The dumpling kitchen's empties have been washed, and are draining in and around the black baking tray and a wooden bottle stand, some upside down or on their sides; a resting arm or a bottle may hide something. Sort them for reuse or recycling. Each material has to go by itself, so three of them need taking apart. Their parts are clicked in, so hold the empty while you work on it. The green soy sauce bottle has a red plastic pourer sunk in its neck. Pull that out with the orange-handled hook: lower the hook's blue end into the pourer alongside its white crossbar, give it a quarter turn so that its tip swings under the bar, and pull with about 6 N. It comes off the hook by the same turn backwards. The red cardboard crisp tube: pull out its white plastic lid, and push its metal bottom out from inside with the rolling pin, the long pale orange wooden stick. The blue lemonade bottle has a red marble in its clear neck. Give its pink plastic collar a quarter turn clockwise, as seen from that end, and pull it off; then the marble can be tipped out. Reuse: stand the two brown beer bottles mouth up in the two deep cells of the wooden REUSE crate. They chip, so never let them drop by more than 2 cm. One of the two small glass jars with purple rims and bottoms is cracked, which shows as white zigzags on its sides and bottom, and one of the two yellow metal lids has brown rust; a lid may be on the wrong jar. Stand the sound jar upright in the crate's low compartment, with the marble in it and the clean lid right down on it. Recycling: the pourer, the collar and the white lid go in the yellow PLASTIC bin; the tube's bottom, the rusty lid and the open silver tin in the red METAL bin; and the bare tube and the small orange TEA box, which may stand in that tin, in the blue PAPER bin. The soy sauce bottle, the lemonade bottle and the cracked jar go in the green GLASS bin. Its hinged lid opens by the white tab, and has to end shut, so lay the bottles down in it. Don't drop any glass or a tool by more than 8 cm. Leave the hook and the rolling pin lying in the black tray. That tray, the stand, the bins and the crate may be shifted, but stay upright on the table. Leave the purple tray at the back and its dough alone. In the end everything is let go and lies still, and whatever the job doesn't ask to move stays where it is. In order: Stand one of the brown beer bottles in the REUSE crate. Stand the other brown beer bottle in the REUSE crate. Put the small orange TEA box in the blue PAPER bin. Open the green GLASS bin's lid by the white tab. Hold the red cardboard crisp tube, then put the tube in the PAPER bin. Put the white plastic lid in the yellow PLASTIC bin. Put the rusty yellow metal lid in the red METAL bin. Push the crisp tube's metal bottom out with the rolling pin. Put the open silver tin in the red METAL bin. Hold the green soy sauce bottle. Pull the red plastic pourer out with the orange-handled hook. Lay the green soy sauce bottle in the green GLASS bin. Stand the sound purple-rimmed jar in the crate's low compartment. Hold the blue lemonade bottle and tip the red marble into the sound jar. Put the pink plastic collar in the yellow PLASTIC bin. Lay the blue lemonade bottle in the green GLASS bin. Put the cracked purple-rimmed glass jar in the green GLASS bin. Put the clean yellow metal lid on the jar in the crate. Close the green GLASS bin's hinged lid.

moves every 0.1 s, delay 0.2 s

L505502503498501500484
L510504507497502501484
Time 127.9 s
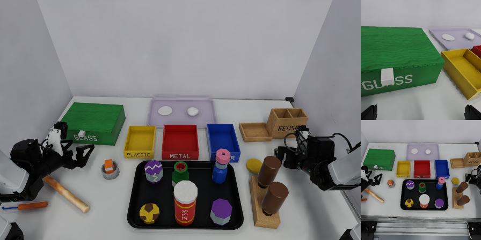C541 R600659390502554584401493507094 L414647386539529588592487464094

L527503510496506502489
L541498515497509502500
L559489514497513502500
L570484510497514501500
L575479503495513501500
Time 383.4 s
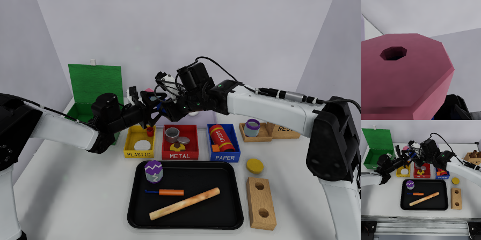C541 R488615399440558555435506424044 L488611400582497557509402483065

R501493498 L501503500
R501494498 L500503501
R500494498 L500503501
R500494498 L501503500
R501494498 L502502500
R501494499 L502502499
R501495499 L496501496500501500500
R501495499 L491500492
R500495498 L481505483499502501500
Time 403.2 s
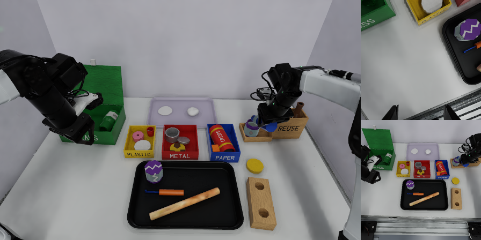C541 R578638405493595530402499479044 L434610357512596523588500453049

R501501495
R501500498
hold
hold
R500499502
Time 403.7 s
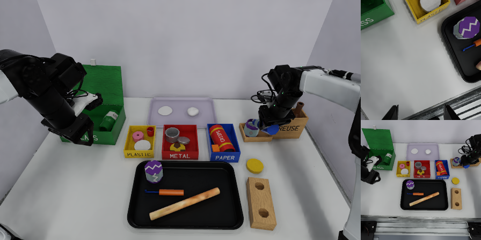C541 R579639402494597525402499479044 L434610357512597523588500452049

R500499502
R500499502
R500499502
R500499502
R500499502
R500499502
R500492495500499500490 L511498506503505497526
R501485488499499500490 L522497512507510493526
R495472479498496504490 L537492514512520488517
R488460470497494507490 L550489515516527484500
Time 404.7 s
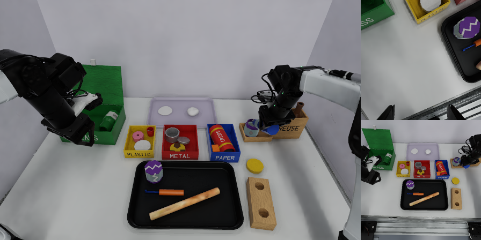C541 R579639401494597525402499479044 L434610357513596523587500451065

R461452468496487517490 L560482508522536482500
R435447469495481525490 L567474501527542480500
R415447467494478530490 L571467499532546478500
R402451460492476532490 L572463501535547477500
R400457452489479532490 L573468505537546478500
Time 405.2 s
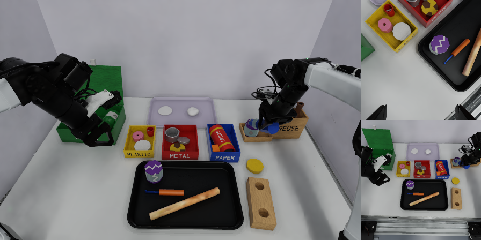C541 R571630395480596518405486471044 L449608359536588530566498425074

R403459449487483532490 L574474507537545478500
R407463447486485532490 L572475505539544478500
R408465444485487533490 L569473503540544477500
R415466440485486532490 L565475498540542476500
R422466438485486532490 L561475493540541476500
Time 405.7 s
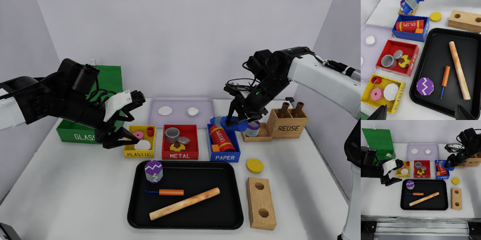C541 R538617380447585501425454452044 L471604361569566530523519405074

R440466441486487527490 L554478487537537476500
R453462446489488524490 L549479483534534477500
R469462459493491519490 L545486483526526481500
R479466467495493515490 L544492485518519486500
R488473478497495510490 L534497488510512491500
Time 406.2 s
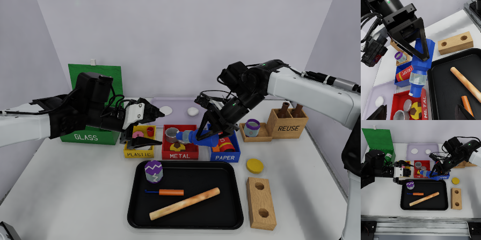C541 R514614362430569479446431452044 L489603361590540515492551414074

R493478485498497507490 L524501491504507496500
R495480488498498506490 L513497494503504497500
R495480488498498506490 L509493495502503497500
R495480488498498506490 L508491496503502496500
R495480488499497506490 L508491496503502496500
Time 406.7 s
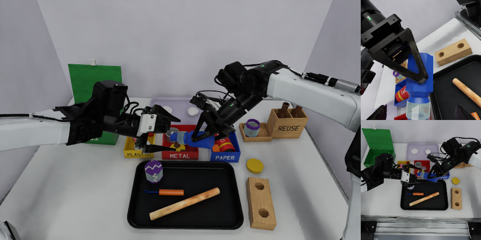C541 R512612359428565476450428452044 L498605358593535508485557419074

R495480488499497506490 L508491496503502496500
R495481488499497506490 L507491496503502496500
R496482490499498505490 L506493497502502497500
R498486493500499504490 L504495499
R500492497 L502497500
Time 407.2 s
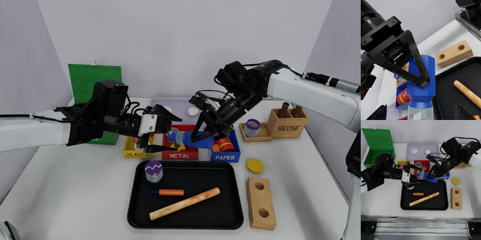C541 R511610357427563475452426453044 L499604357594533507485559421074

L501498500
R500502502 L501498499
R500504503 L501498499
R500504503 L500498499
R500504503
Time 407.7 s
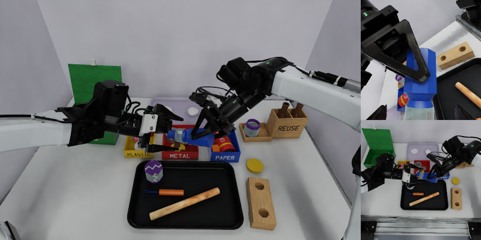C541 R510606355425561474456424452044 L500603357594532507485560421074

R500504503
R500504502
R500504502
R500504502
R500504502
R500503502
R500503502
R500503502
R500503502
